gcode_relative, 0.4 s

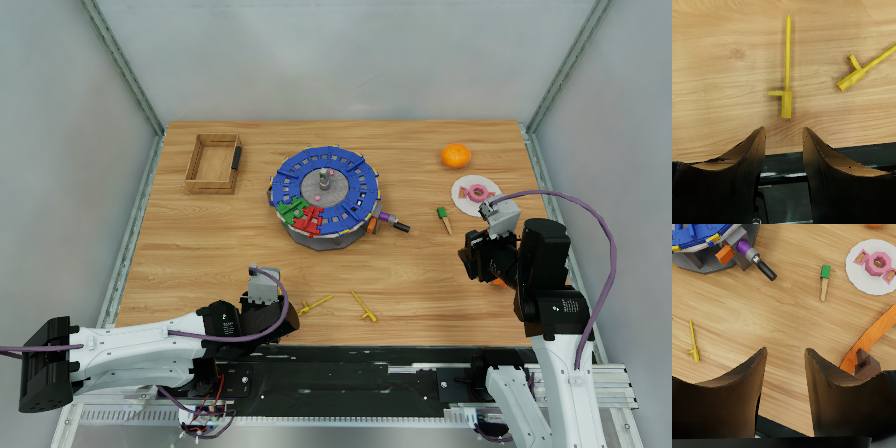R 218 -251 217, 77 33 -54, 40 -92 1, 36. L 120 171 43, 60 -7 -80, -11 -99 1, 34. Camera -142 -3 941, 50 2 -86, 2 -100 -2

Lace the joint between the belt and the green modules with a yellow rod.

T1 G91 G1 X0.0 Y0.0 Z0.0 A0.0 B0.0 C0.0 S36.0
T2 G91 G1 X5.9 Y-0.5 Z-11.6 A0.0 B0.0 C0.0 S35.3
